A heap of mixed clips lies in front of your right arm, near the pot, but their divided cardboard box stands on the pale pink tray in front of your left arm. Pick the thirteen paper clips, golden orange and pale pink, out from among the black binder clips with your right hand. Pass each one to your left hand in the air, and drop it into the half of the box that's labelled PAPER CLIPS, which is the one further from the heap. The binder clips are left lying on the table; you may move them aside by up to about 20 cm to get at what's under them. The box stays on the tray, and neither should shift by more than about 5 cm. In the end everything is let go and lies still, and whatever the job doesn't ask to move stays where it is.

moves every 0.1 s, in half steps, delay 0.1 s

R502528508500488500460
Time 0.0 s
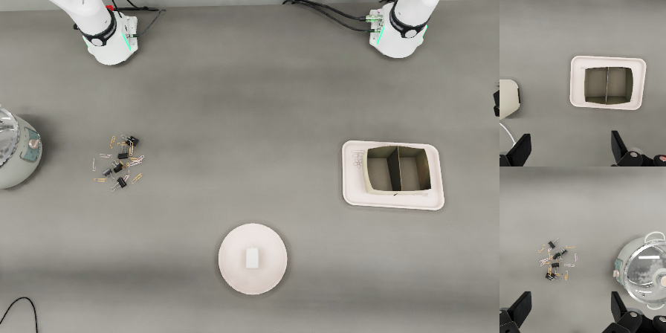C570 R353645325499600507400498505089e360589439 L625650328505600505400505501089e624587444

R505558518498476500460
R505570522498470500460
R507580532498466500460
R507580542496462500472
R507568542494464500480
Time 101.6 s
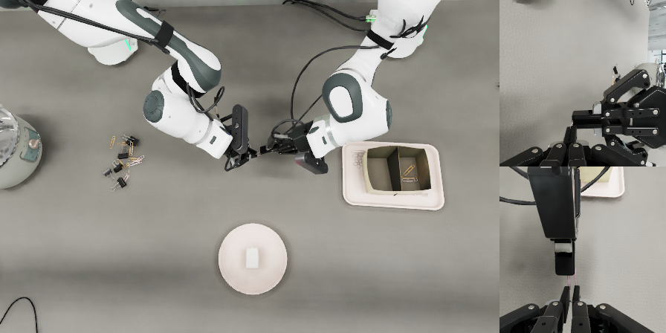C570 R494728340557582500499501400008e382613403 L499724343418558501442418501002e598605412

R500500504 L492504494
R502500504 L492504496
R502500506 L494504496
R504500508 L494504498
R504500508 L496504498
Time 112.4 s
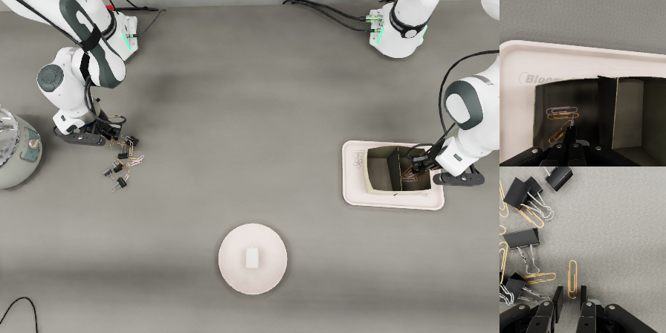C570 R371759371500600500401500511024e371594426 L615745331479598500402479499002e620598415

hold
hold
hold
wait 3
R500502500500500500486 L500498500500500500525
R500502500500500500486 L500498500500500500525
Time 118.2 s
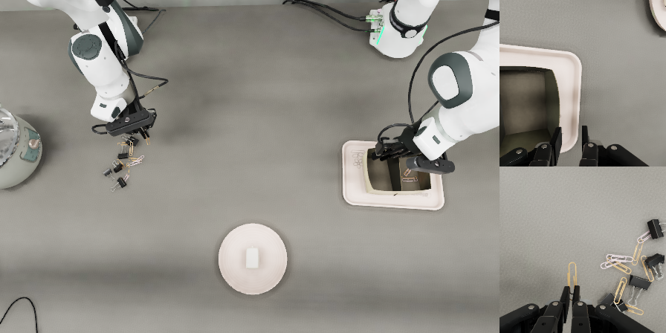C570 R409739363507598483408500461008e371589440 L579722335456590501410456499027e618592429

R589494465488464494492 L418496509497500520500
R593494465488464492492 L416498507497500520500
R587494465490468492492 L420498507497500520500
R587494463490466492492 L416500505497500520500
R587494461490466492492 L414502503497500520500
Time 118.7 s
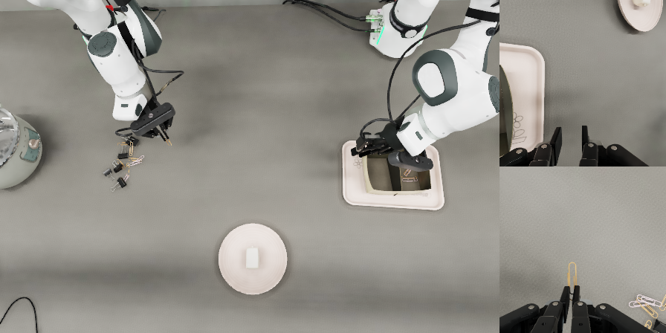C570 R425737359515597479419500442008e376590438 L564720337446584501416446500027e616592429

R581494461490468492492 L420504501499500518500
R585494461490466490492 L418506499499500518500
R589494461490466488492 L414508497499500520500
R583496461492468488492 L418512495499500520500
R587494461492468488492 L416516493499500520500
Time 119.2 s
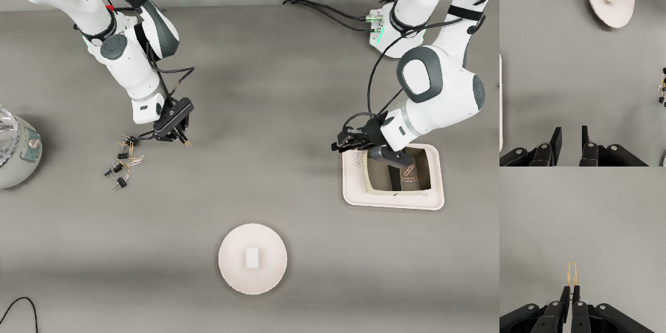C570 R441734355525594478433500425008e380592435 L550717340438578501422438500027e614592429

R591494461492466488492 L412516493499500520500
R587494463492468488492 L418518491499500518500
R593494465494468486492 L414516491499500518500
R595494465495466484492 L412516491499498518500
R591494467496468486492 L418516491499498518500
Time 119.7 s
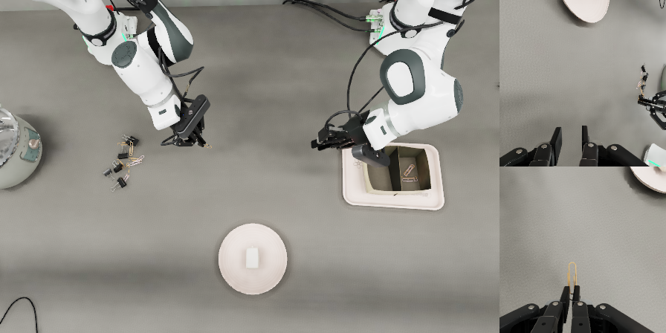C570 R456732351534592479451498413008e382595428 L535715341430571502429430501027e611593427

R593494467497468484492 L414518493499498518500
R599492467497466484492 L412520493499498520500
R593492469499468484492 L418520491499498518500
R597492469499466482492 L416526491499498516500
R597492467499466482492 L418530491498498514500
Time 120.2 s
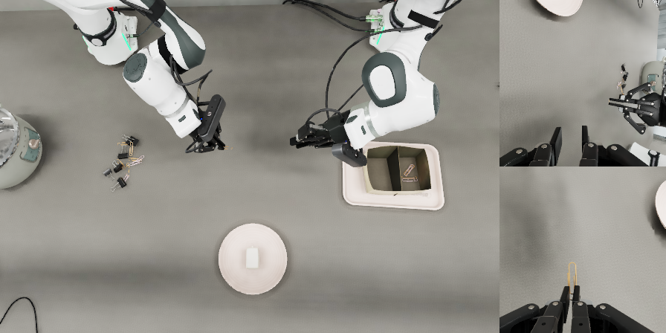C570 R470730347542589484468498405008e382599421 L522713343423564502436423501027e608595424

R593494469499468482492 L420532489498496514500
R571496474499476484492 L442534488498496510500
R563496476500480486492 L451542486498496506500
R555496478500480488492 L461546483498494504500
R551494480500482488492 L463546481498494502500
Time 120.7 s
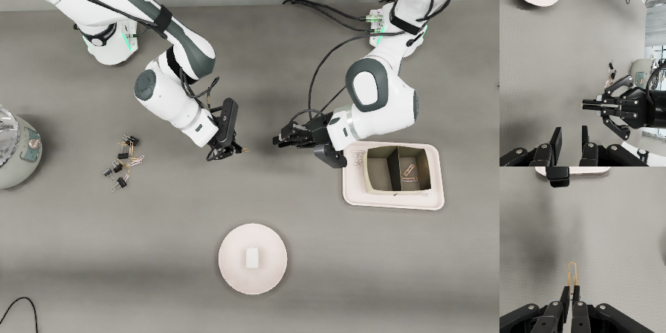C570 R484729344551586492485499401008e383605412 L509714344418558504442418502027e604598419

R547492480500482490492 L467546483498494500500
R541492483500484490492 L471546483498494500500
R537494483500486490492 L473544483496492500500
R534494485500488490492 L475544483496492500500
R534494485500488490492 L477542485496492498500
